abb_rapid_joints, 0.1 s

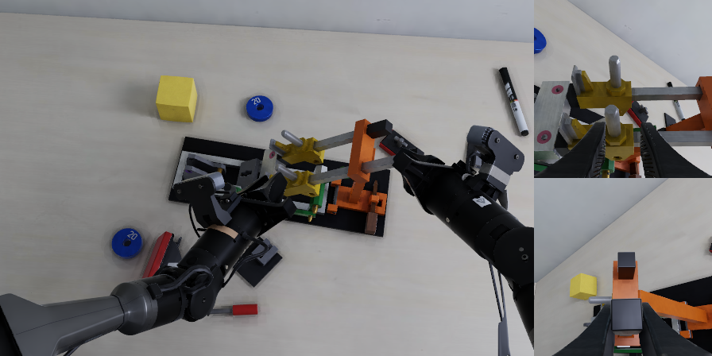R joints 10 73 -47 58 23 -14, 351 -168 251, 73 45 -51, -5 -72 -69, 17. L joints -53 96 -41 -44 -36 -21, 334 15 170, 85 -41 -34, -6 -71 70, 25. Camera -1 -14 951, 40 4 -91, 10 -99 0
T_ROB_R: MoveAbsJ [10.4,72.6,-46.8,58.2,22.6,-13.7], vmax, fine, tool0;
T_ROB_R: g_MoveTo 16.8;
T_ROB_L: MoveAbsJ [-52.7,96.4,-40.6,-43.8,-36.5,-21.3], vmax, fine, tool0;
T_ROB_L: g_MoveTo 25.3;

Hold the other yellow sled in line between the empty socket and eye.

T_ROB_R: MoveAbsJ [12.8,74.2,-45.8,59.9,21.0,-14.6], vmax, fine, tool0;
T_ROB_R: g_MoveTo 0.0;
T_ROB_L: MoveAbsJ [-52.4,96.3,-40.2,-44.7,-35.8,-20.6], vmax, fine, tool0;
T_ROB_L: g_MoveTo 25.6;
